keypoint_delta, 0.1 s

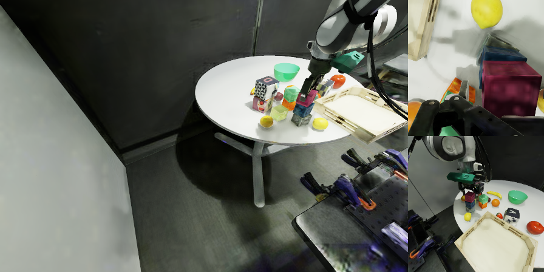R 409 413 606, 0 100 0, -74 0 -68, 88. Camera 551, -6 71 70, 100 8 0

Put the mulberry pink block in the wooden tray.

R499501500500501501500501501
